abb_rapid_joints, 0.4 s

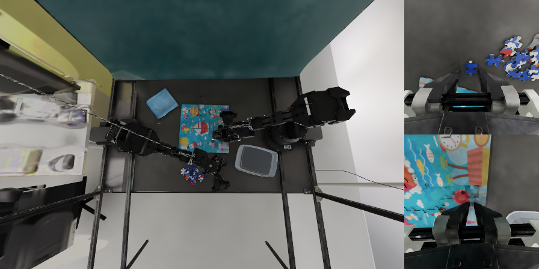R joints 4 13 32 0 46 97, -23 -124 19, 0 -1 -100, -5 -100 1, 5. L joints -20 44 -25 0 71 50, -178 -48 25, -1 -1 -100, -35 94 -1, 35. Camera -156 -10 807, 20 2 -98, 0 -100 -2
T_ROB_R: MoveAbsJ [4.4,12.7,32.1,-0.4,46.0,96.9], vmax, fine, tool0;
T_ROB_R: g_MoveTo 4.7;
T_ROB_L: MoveAbsJ [-19.9,43.7,-24.6,0.5,70.6,50.0], vmax, fine, tool0;
T_ROB_L: g_MoveTo 35.0;

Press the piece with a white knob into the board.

T_ROB_R: MoveAbsJ [4.6,12.9,32.7,-0.5,45.2,97.1], vmax, fine, tool0;
T_ROB_R: g_MoveTo 3.5;
T_ROB_L: MoveAbsJ [-19.7,44.7,-24.0,0.5,70.3,50.5], vmax, fine, tool0;
T_ROB_L: g_MoveTo 35.5;
